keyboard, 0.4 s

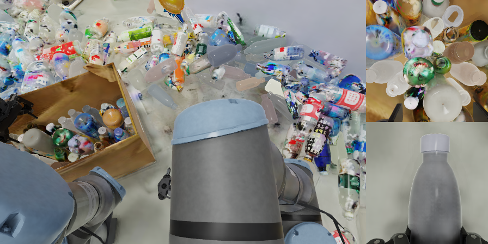R 9 905 47, 0 100 0, 26 0 97, 52. L -507 633 234, 9 99 -6, -37 -2 -93, 87. Camera 961, 0 93 38, 100 0 0

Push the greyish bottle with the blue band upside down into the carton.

R> a3 r52 w62 k2 e27 l2 x40 L> d102 r47 w50 k8 q20 l6
